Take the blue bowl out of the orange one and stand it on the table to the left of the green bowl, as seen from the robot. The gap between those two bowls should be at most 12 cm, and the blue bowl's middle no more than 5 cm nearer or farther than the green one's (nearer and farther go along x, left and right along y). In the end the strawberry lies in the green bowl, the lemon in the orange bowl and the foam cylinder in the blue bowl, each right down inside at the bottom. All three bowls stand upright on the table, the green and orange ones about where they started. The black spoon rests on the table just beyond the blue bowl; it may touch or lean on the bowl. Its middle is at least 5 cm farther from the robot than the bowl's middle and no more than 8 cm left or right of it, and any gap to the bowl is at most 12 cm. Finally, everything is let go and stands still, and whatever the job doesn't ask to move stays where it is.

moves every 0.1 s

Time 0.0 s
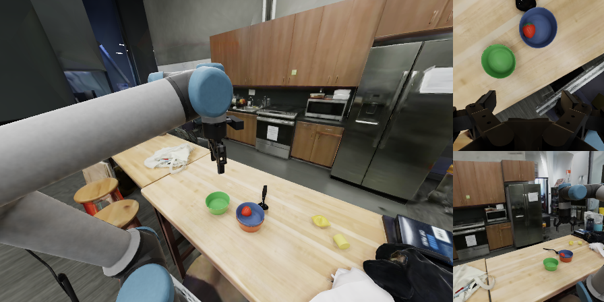C526 R489572361499600497531498405085

R502502501500502500500
R507509503501507501500
R514519506502515502500
R520530508503523503500
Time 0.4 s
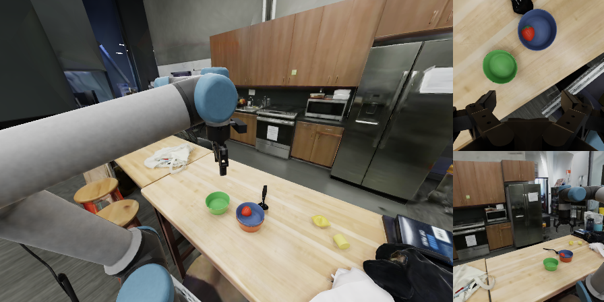C526 R491574362498600499524500403085

R525539509503529504500
R529545508504534505500
R531551506504538506500
R531554504504540507500
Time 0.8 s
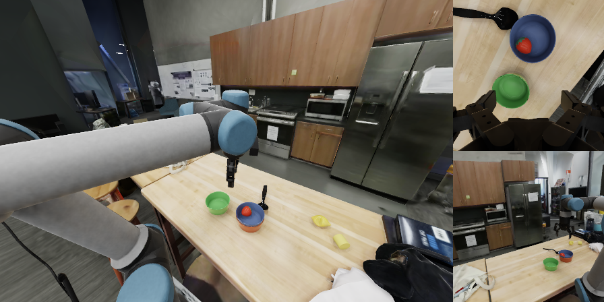C526 R503591366493600507476505403085

R529556502503541508500
R527554499503541508500
R524553497503540509500
R520548495504537508500
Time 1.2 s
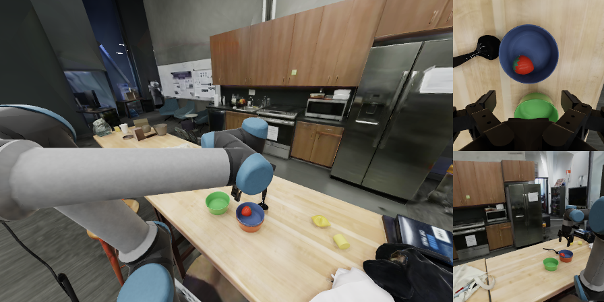C526 R513610366490598516431505427085

R516543495503533508500
R511536494502528507500
R508528495501521506500
R503518496501513504500
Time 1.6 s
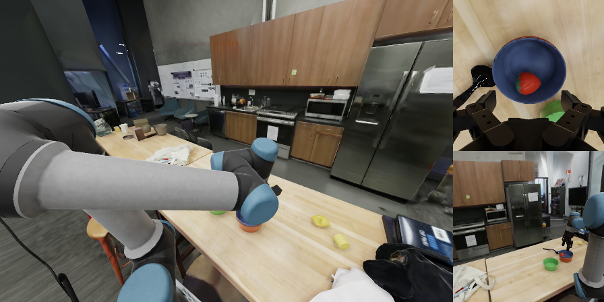C526 R518621364489597522411501454085

R500509498501505502500
R498504499
R498503499
R498503499
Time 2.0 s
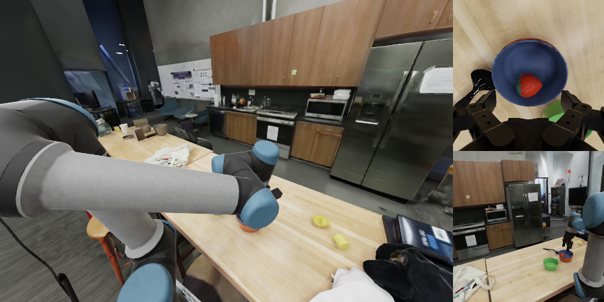C526 R518622364489597523410500456085

R498503499
hold
hold
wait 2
R500506502500500500469
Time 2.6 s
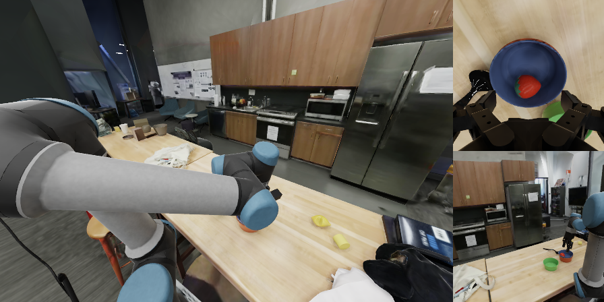C526 R518623364489597523410500456085

R499512503500500500469
R499515504500501500470
R498514503500502500485
R498515504
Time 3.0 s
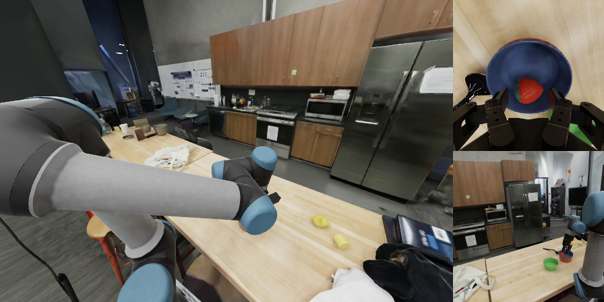C526 R518627365489597524410500457054

R498516504
R498516504
R498516504
R497516504
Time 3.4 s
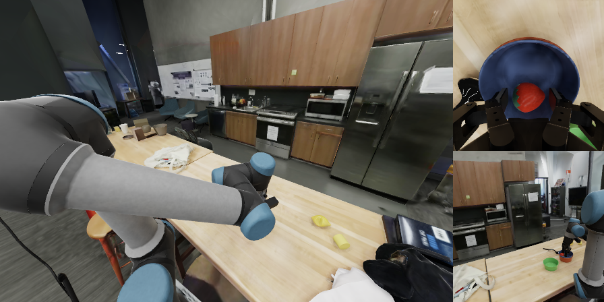C526 R517634366489597524409500458054

R497513504
R498507503
R499502502
hold
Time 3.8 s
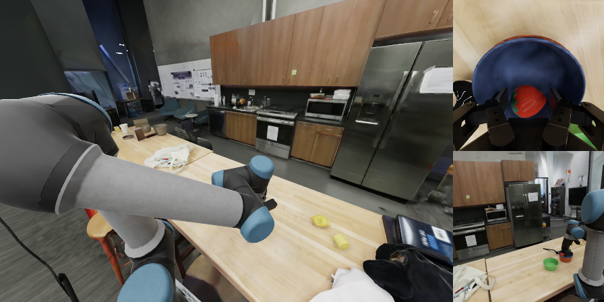C526 R516636367489597524409500458054

hold
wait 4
R500500500500500500460
R500500500500500500460
R501497499500500500460
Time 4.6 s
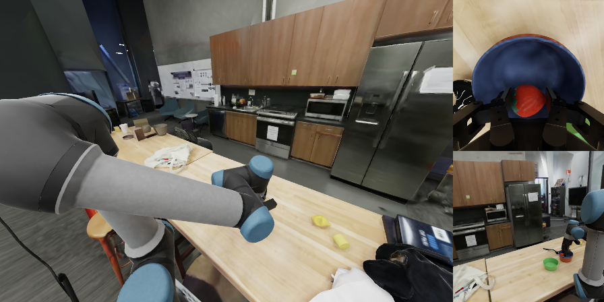C526 R516636367489597524409500458044

R501495498500500500460
R502489497500500500460
R502486497500500500460
R503482496
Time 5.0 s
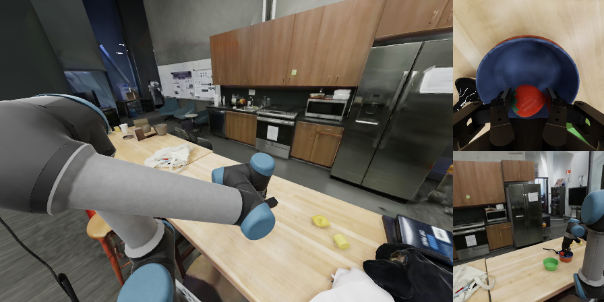C526 R516633366488597523409499458044

R503483496
R504483496
R503484496
R503483496
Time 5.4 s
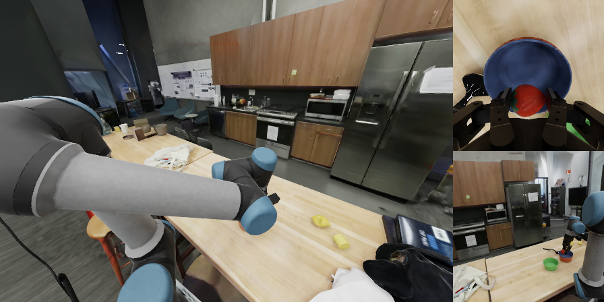C526 R517628365488596523409499458044

R503482496
R504482496
R504483496
R503489497
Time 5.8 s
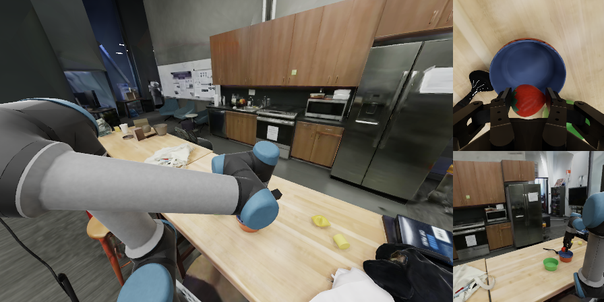C526 R518622364488596524409499458044

R502495498
R501498499
R501498499
R501499499
R502499499
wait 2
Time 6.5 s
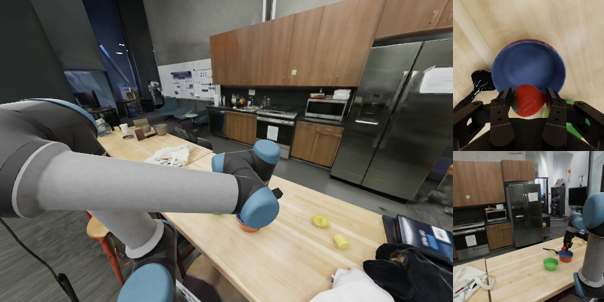C526 R518621363489597524409500458044

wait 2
R496500504499499500490
R484500513496496499490
R468501525492492498490
R453501534489490496490
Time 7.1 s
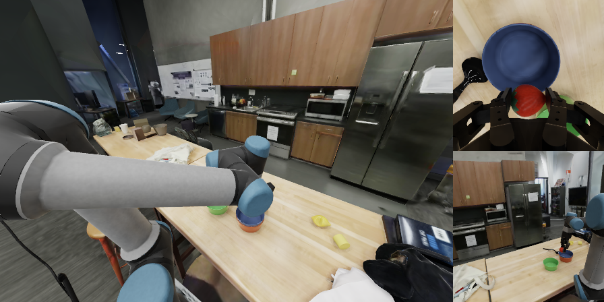C526 R511621369489598517412498452044

R444501537488488495490
R441499536489488493490
R444498531491489492490
R452498524493491492490
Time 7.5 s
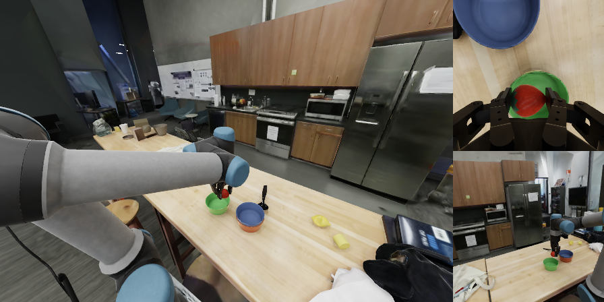C526 R490621381496600502420499441044

R468499515496494495490
R486500507498497498490
R497500503
hold
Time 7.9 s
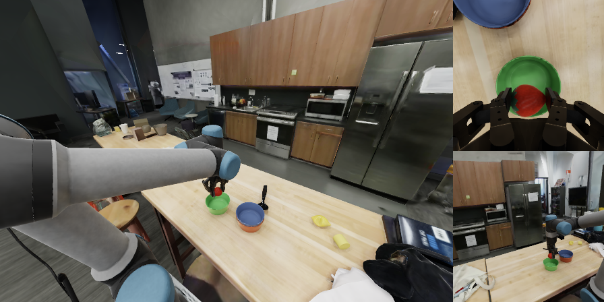C526 R485620384500600500422499437044

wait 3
R500506500
R500512500
R499517500
R499518500
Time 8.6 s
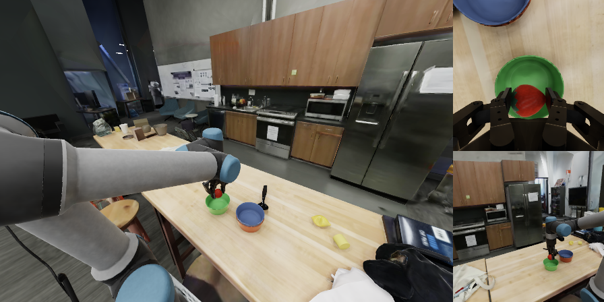C526 R485624384500600500422500437044

R499518499
R499515499
R499515499
R499516499
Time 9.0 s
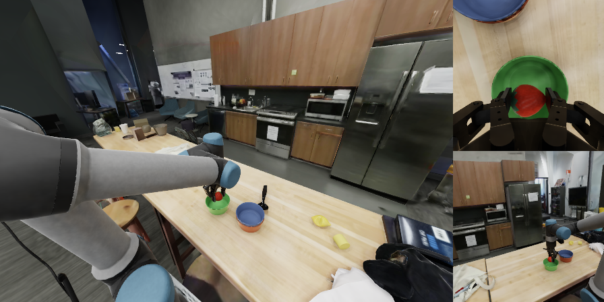C526 R485629384500600500422500437044

R499519499
R499518498
R498519498
R498515498
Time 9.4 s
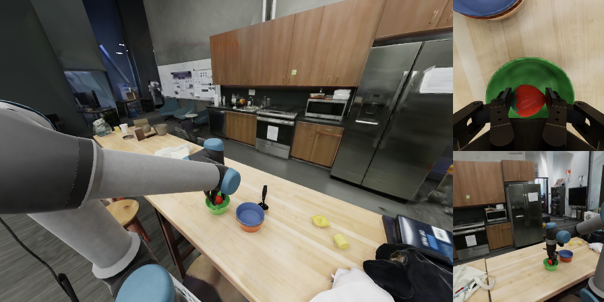C526 R485635384500600500422500437044

R499512499
R499509499
R499507498
R498504498
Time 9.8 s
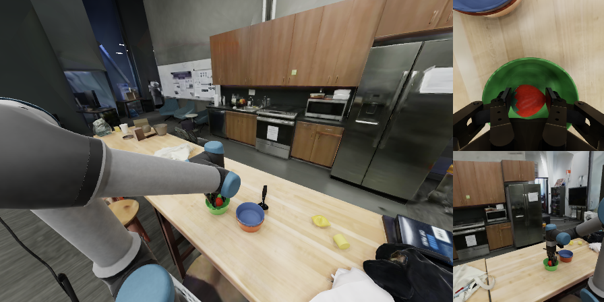C526 R485637384500600500422500437044

R499502498
R499502499
R499502499500500500514
R499501499500500500514
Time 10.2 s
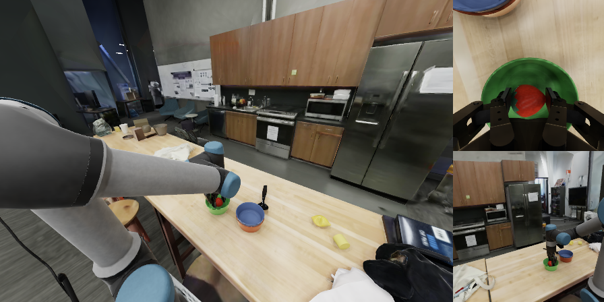C526 R485638384500600500422500437046

R499494499500500500514
R500488499500500500510
R500483500
R501483500
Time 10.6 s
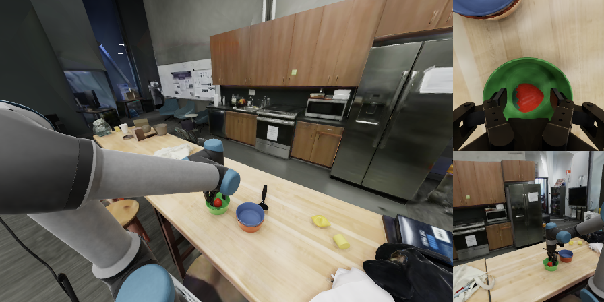C526 R484634384499600500422499437058

R501487501
R501487501
R500485501
R500482501
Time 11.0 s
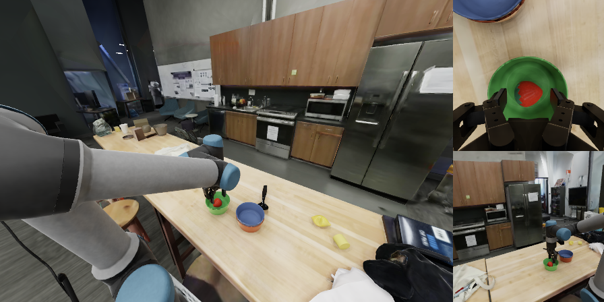C526 R484629384499600499422499437058

R501482501
R501484501
R501489501
R501495501
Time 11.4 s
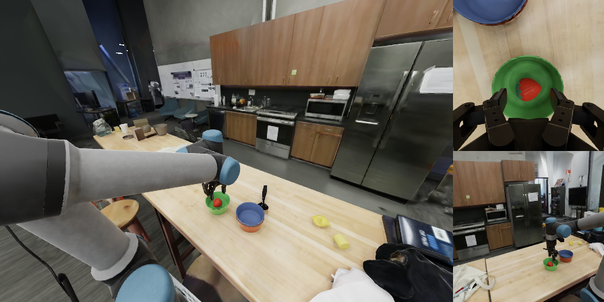C526 R484625384499600500422499437058

R501498501
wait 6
R504499496
R515497485503500499500
R529496468506500497500
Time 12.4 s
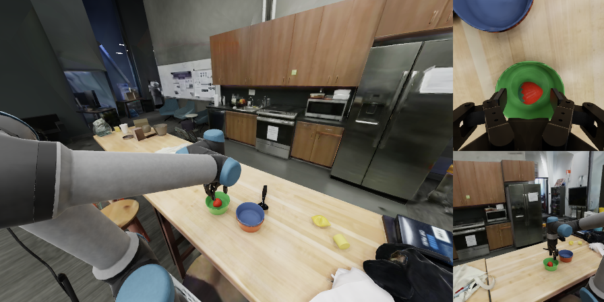C526 R488624381501600502422502437058

R538496453509500494500
R539497445509500492500
R536499443508500490500
R530502447506501490500
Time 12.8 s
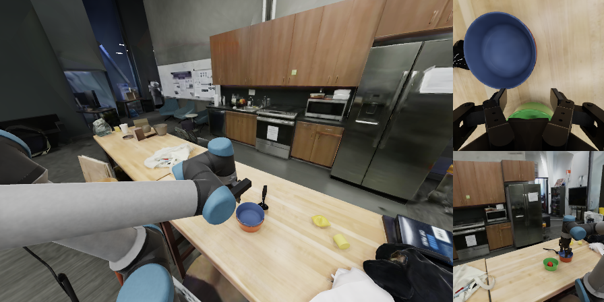C526 R502622362511599512423517438058

R522504456504501491500
R512504472502500494500
R504504487
R500503497
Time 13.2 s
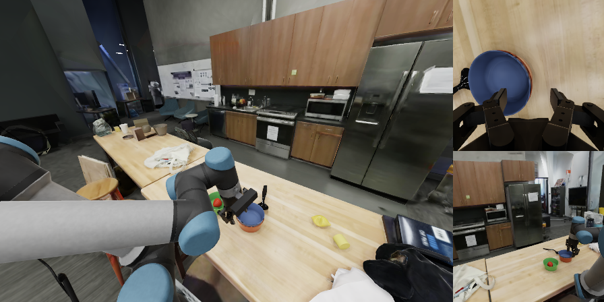C526 R507623352519597515424524439058

R499503500
R499502500
R499502500
R498502500
R499502500
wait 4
R501505501500500500466
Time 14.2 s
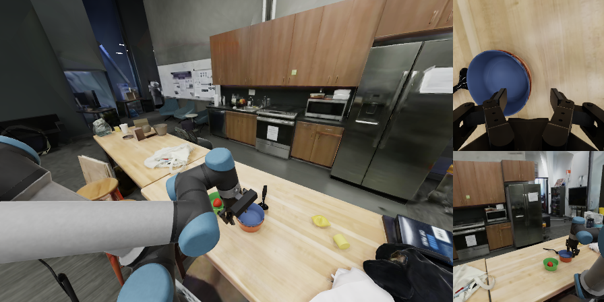C526 R506624352519597515424524439057

R502510502500500500466
R502515502500500500467
R502516502500500500482
R503515502
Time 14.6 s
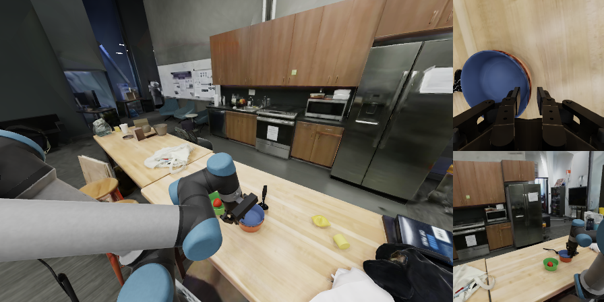C526 R507629353519597515424524439024

R502509502
R501503501
hold
hold
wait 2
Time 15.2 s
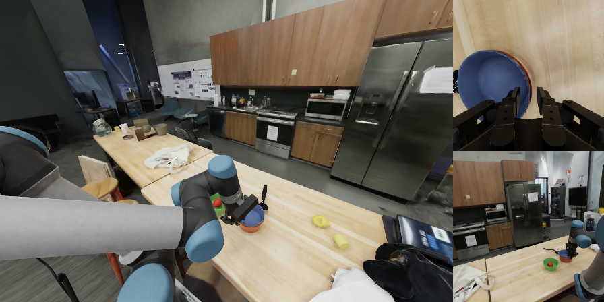C526 R507630353518597515424524439024

R500500500500500500476
R500499500500500500476
R500497500500500500476
R500495500500500500491
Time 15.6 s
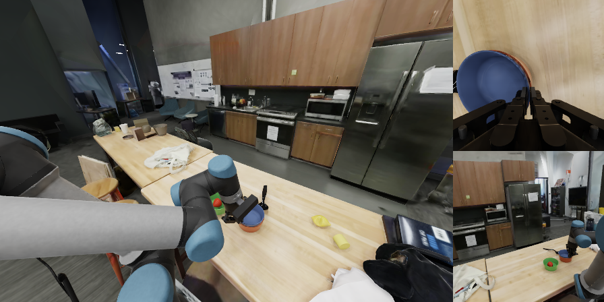C526 R507630353518597515424524439004

R500489500
R501485500
R501482500
R501482500
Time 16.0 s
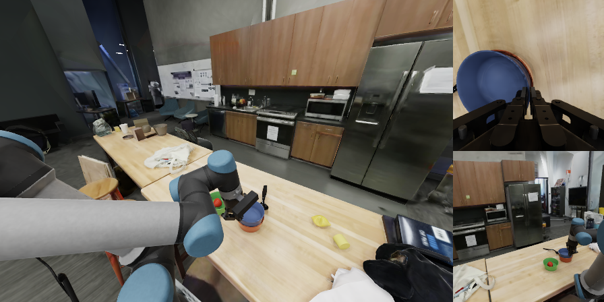C526 R507625353518597515424523439004

R501481500
R502481500
R502481500
R501483500
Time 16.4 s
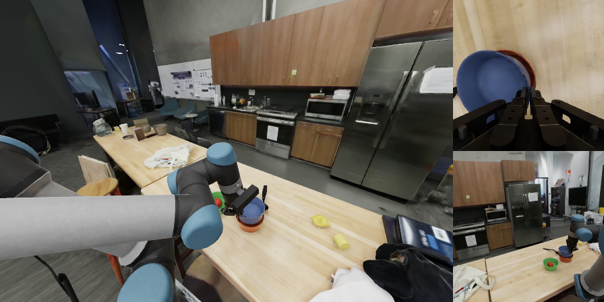C526 R507620353518597515424523439004

R501489501
R501495501
R501498500
R501497500
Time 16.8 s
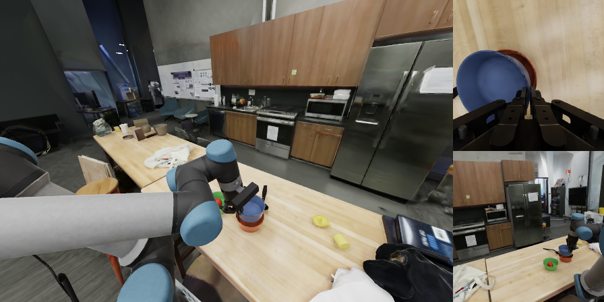C526 R507618353518597515424524439004

R501498500
hold
hold
hold
R498500503
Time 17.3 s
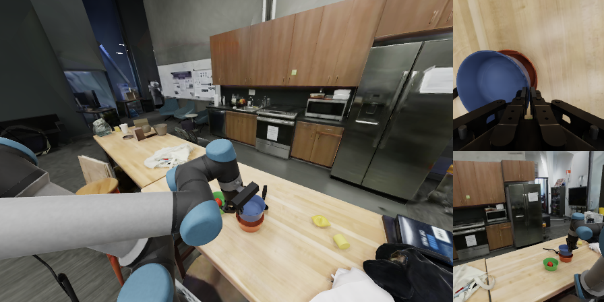C526 R507617353518597515424524439004

R492499511500498500496
R483499523500495500496
R472498534499492501496
R462498543499491501496
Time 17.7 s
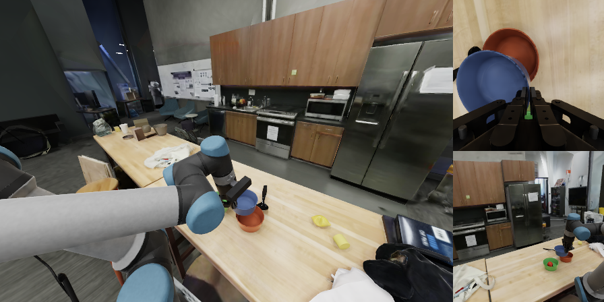C526 R500617362517597516428523434004

R452498548499489501496
R442498550500488500496
R433499549500487500496
R427499545500487500496
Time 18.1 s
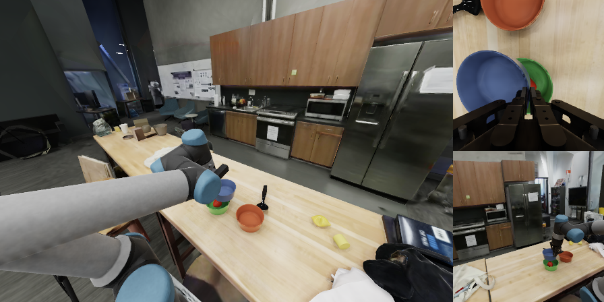C526 R479616380514597518439522424004

R424500539500487500496
R425499532500488500496
R429500525500490499496
R439500517500491499496
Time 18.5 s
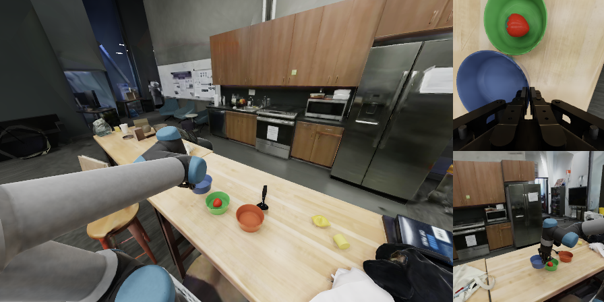C526 R452616391511597519451522416004

R452501511500493499496
R470500506500496500496
R486500503
R497499501
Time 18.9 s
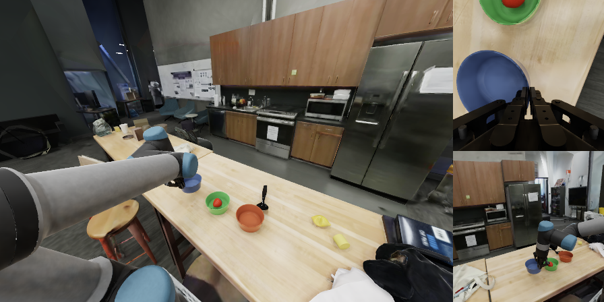C526 R442617393510597520455522413004

hold
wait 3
R500506500
R500512500
R500517500
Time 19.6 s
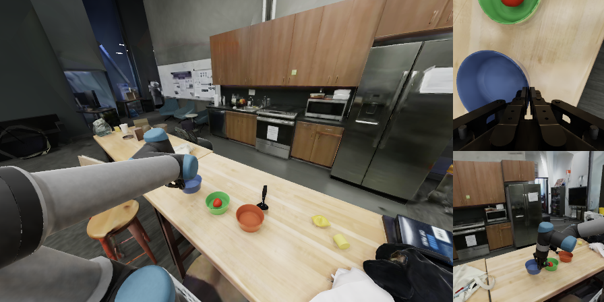C526 R442619393510597520455523414004

R500518500
R500517499
R500518499
R500517498
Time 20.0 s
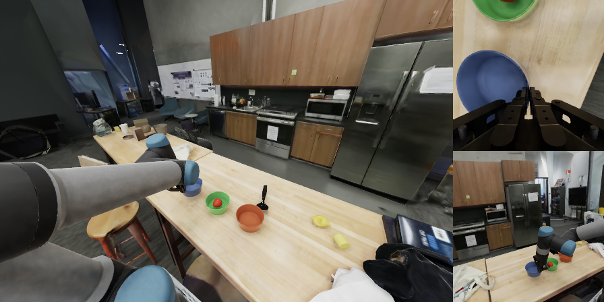C526 R442624393511597520455523414004

R499517498
R499515498
R500515499
R500514499
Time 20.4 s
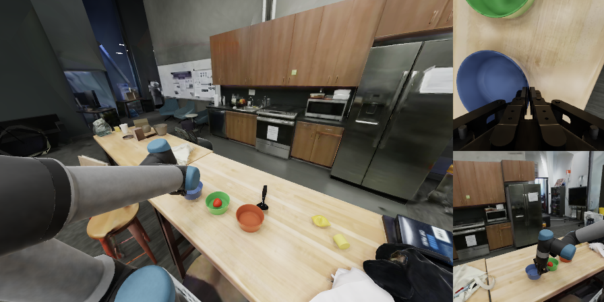C526 R442629393511597520455523414004

R500510498
R500508498
R500508498
R500506498
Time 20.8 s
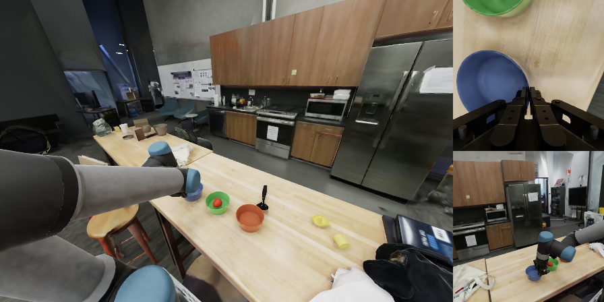C526 R442632393511597520455523414004

R500504498
R500502498
R500502498
R499502498500500500520
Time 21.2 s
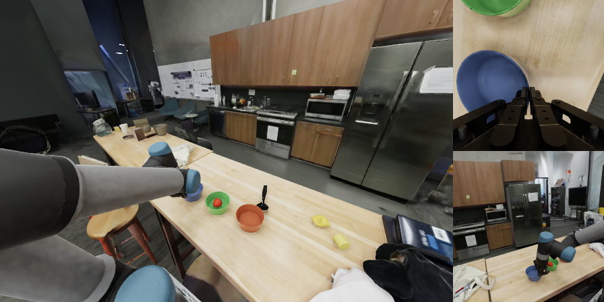C526 R442632393511597520455523413004

R499502498500500500520
R499495498500500500520
R499489497500500500509
R498484497
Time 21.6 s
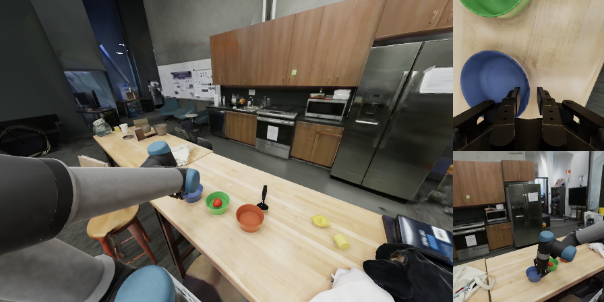C526 R441630392510597520455522413024

R498483497
R499489499500500500538
R500496500500500500538
R500500501500500500538
